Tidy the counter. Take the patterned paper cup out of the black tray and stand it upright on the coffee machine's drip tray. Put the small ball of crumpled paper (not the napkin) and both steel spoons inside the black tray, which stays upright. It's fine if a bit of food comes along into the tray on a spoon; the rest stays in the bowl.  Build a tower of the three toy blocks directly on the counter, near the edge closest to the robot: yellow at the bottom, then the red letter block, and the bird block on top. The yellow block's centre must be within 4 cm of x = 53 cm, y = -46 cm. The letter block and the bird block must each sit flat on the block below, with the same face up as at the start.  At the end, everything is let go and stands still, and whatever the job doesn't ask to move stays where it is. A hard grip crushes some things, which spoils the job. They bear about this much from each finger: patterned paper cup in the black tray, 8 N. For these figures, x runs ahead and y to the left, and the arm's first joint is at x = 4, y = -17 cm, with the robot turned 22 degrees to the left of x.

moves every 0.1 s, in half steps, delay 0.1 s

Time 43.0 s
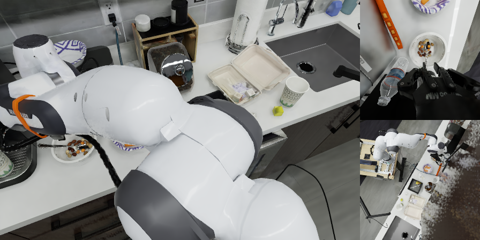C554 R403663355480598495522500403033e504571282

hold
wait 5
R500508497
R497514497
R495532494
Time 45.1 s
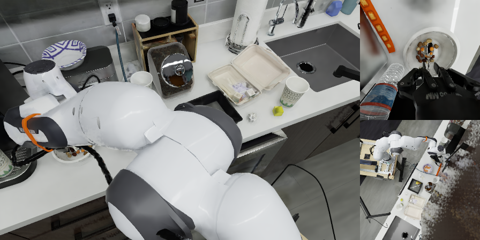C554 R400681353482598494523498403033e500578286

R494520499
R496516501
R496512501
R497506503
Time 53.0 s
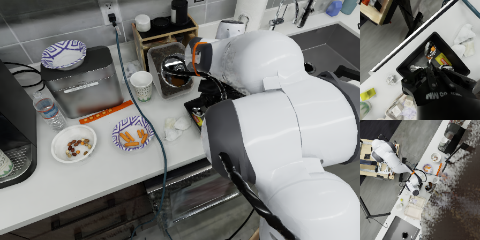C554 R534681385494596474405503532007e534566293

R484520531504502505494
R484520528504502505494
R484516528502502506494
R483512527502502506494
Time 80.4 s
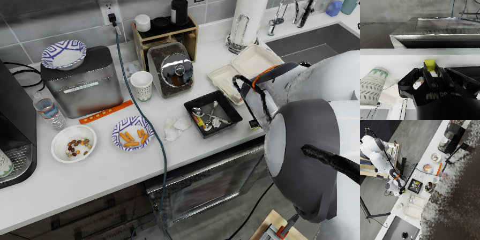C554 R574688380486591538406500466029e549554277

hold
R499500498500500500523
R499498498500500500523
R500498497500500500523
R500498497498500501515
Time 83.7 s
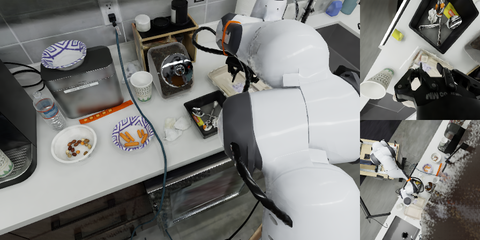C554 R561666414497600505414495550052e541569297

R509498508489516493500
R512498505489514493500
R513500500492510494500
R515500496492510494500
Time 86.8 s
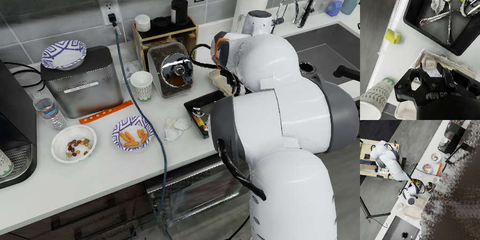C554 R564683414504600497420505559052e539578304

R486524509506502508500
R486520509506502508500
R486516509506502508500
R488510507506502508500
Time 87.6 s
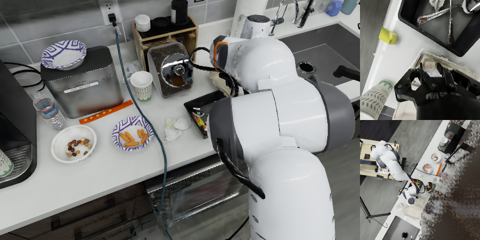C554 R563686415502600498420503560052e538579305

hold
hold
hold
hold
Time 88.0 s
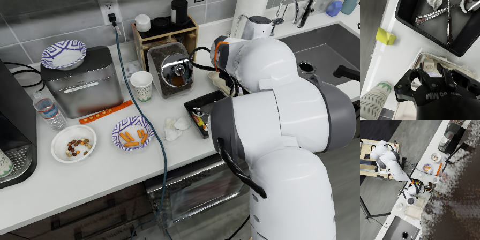C554 R562687415501600499421501561052e539579305

R499496498
R497496500
R499496498
R499496498
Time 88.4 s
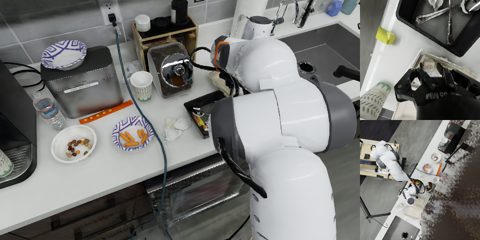C554 R562687415500600499420501560052e539579305

hold
hold
hold
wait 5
R500500497500500500460
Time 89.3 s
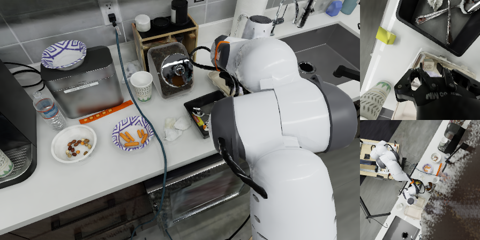C554 R562686415500600500420500560052e539579305

R500500497500500500460
R499498498500500500460
R500498500500500500461
R500490500500500500470
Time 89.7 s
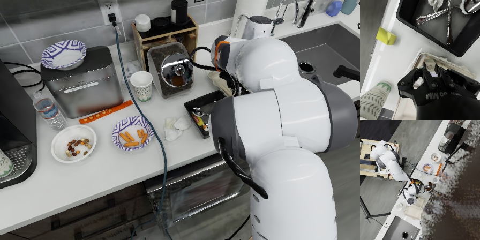C554 R562686415500600499420501560030e539578305

R500482500500500500470
R499462498500500500470
R502444496
R504430483499506498490
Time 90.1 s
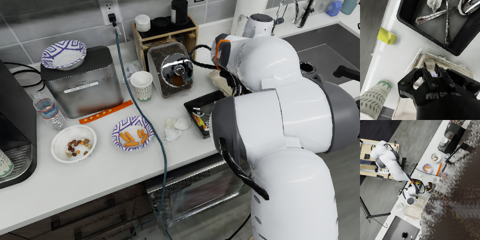C554 R562684415500600500420500560030e539577304

R511424473499512498490
R524438444497524497490
R532456419496536495490
R531472412495538494490
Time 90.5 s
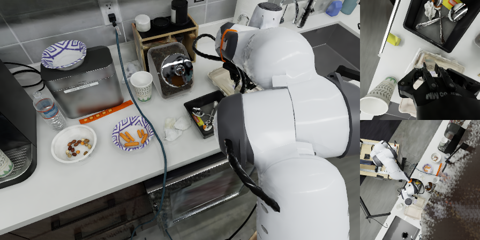C554 R563674413497600501424497564030e540572300

R531486405495540494490
R532492406498542491490
R535496404499546493490
R537496400501548492490
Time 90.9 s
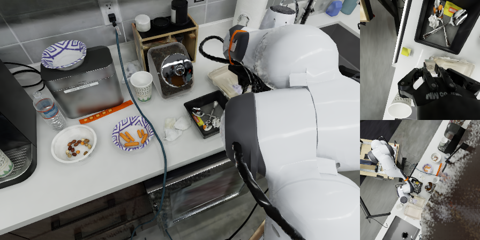C554 R567672400497600499437499577030e541564292

R536498403501546492490
R533498411501542492490
R523496437502532493490
R520502452502526493490
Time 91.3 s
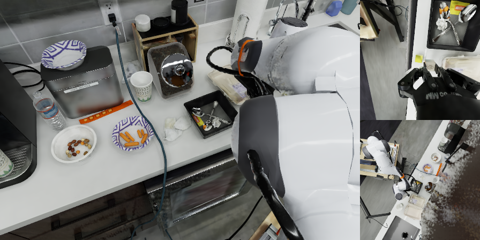C554 R572673386497600498454500589030e542557283

R518508465504522492490
R518512475504520492490
R519514485502514490490
R516514494502512490490
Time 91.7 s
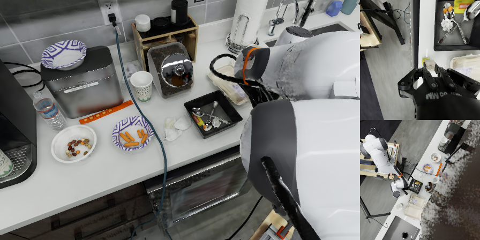C554 R573675380496600499462500592030e543555279

R517512502502508490490
R515510506502508490490
R515510509502506493490
R515512511502506493490
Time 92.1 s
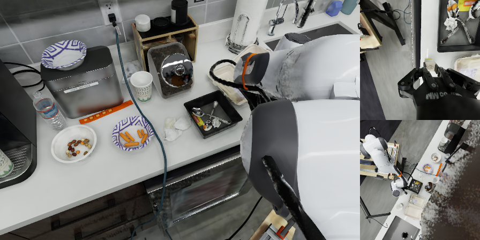C554 R573678378497600498464500593030e543554278

R514510514502506493490
R514508517504506492490
R514506520504506492490
R514504520502506493490
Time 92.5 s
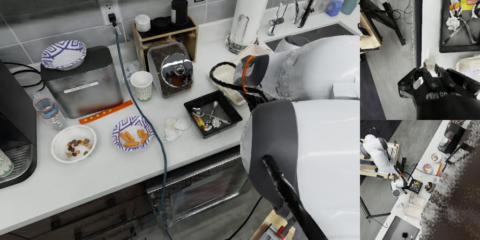C554 R573679377497600498464500593030e543554278

R514502520502506493490
R512502521502506493490
R514502520502506493490
R512502518502504493490
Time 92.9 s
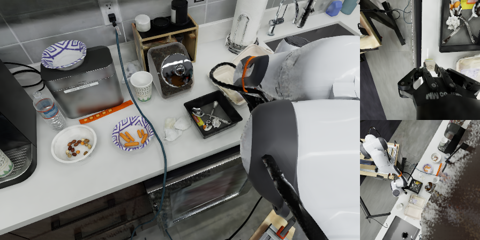C554 R573679377498600499465500594030e543555279

R513502515501504494490
R510500512
R508500509
R505498503
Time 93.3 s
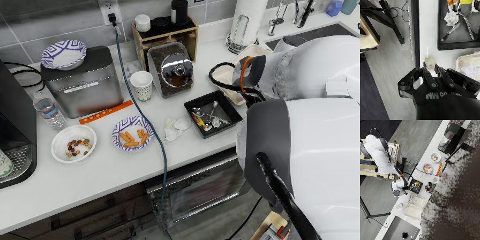C554 R574680379500600500467500594030e542555280

hold
R502498496
R499498496
R498498494
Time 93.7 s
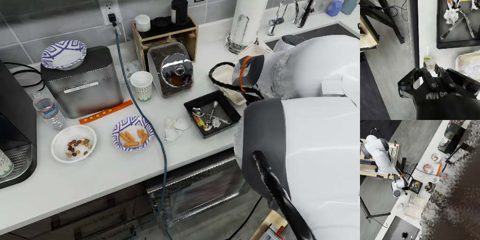C554 R575680380500600500467500594030e542556281

R498498494
R498498494
R496498495
R496498495
R496498495
R496498495
R497498497
R497498497
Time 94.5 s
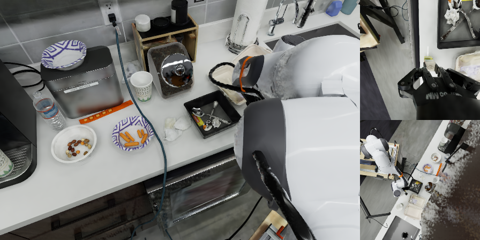C554 R575680379501600500467501594030e542556281

R497496497
R499496498
R499496498500500500515
R499496498500500500515
R499498498500500500515
R499498498500500500509
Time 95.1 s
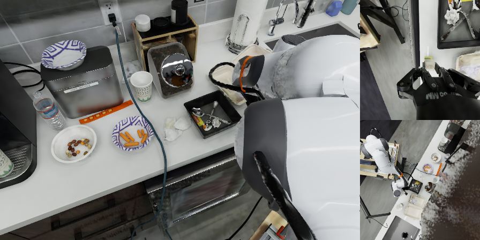C554 R575679379501600499467501594040e542556280

R499496498
R499492498
R499474498
R500456500501498502500
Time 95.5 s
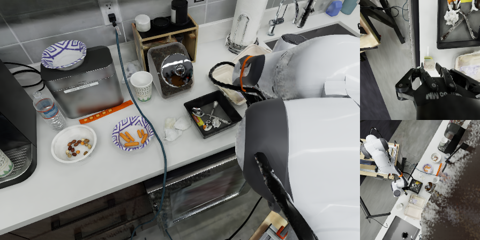C554 R575679379501600499467501594045e542555280

R501442507501492502500
R500432513501486502500
R503438523500474500500
R504448530500464500500
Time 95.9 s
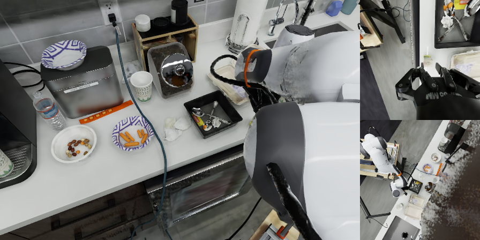C554 R574671380500600500464500593045e544553276

R506472542500452500500
R508490548500446500500
R510504554499442498500
R511514561499440498500
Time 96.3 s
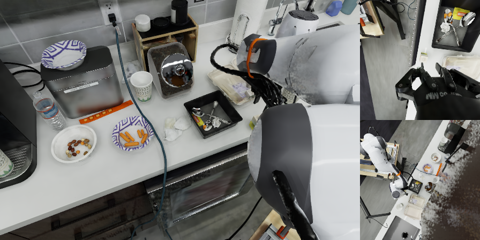C554 R574664383500600500445500584045e544553276

R511520566497438500500
R510522569498438501500
R507522572500438503500
R506522573498438504500
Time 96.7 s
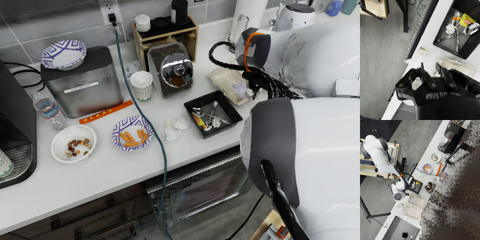C554 R575663389502600500423502564045e544556281

R504522571498438504500
R503522573499438506500
R503524573499438506500
R503524573499438506500
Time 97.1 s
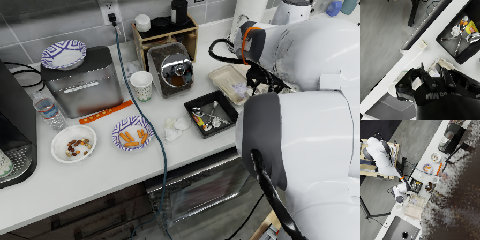C554 R576663396503600499408503539045e544559286

R501526574499438506500
R501526574499438506500
R501526574501438507500
R501526574501438507500
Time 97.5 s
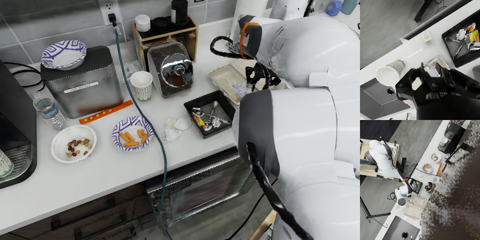C554 R576663403503600499401503511045e545564292

R501528574499440508500
R500528570499442508500
R498528561501454507500
R499530555501460507500
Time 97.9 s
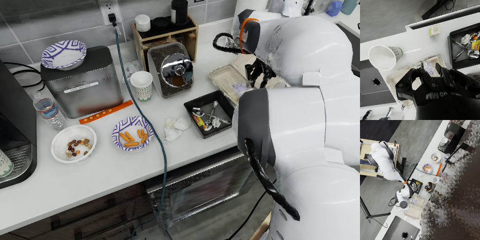C554 R577663410503600499401503484045e546568297

R497528549501464507500
R497528547501466507500
R497528541501470507500
R499528540501472507500
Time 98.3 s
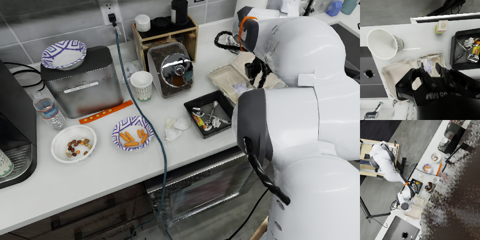C554 R577663414503600500405503469045e547572300

R499528540499472506500
R499528537499476506500
R498528533499480506500
R500530528499484506500
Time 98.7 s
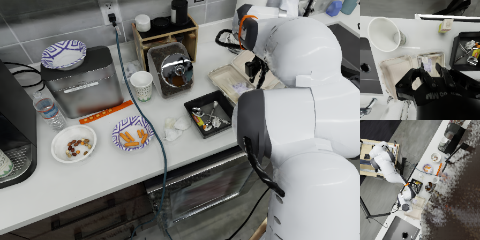C554 R577663417503600499408502460045e548574302

R499530524501488507500
R499528521501490507500
R500528518501492507500
R498528517501492507500
